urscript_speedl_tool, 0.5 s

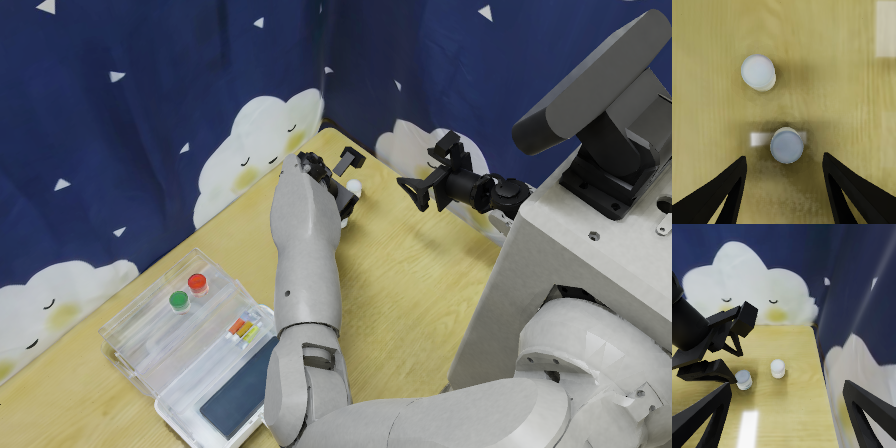R 170 1015 786, -68 34 64, 68 -2 73, 89. L 19 1150 791, 30 90 31, 73 -1 -68, 61. Camera 1222, 1 84 54, 100 -1 0

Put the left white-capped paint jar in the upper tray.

speedl(in_tool([0.000, 0.000, 0.000, 0.00, 0.00, 0.00]), a=5) # right
rq_move(2) # right
speedl(in_tool([-0.020, 0.001, 0.043, 0.00, -0.01, 0.02]), a=5) # left
rq_move(79) # left
